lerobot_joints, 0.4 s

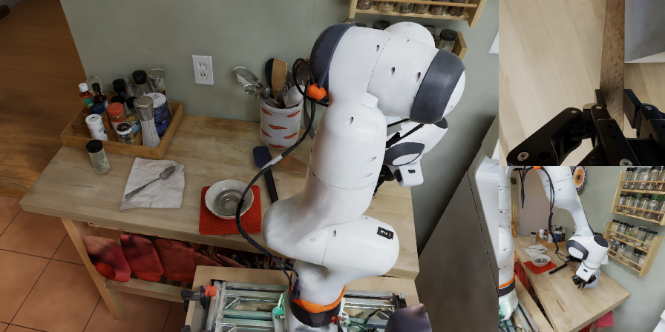R joints -12 -1 -18 -154 37 149 52, 360 -165 62, 15 27 -95, 90 -43 1, 24. Camera -449 115 964, 70 5 -71, 8 -100 0
{"j1.pos": -12.4, "j2.pos": -0.7, "j3.pos": -17.8, "j4.pos": -154.4, "j5.pos": 37.1, "j6.pos": 148.6, "j7.pos": 51.7, "grip.pos": 27}

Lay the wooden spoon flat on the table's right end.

{"j1.pos": -12.2, "j2.pos": -0.5, "j3.pos": -18.3, "j4.pos": -154.1, "j5.pos": 36.1, "j6.pos": 148.0, "j7.pos": 52.2, "grip.pos": 0}
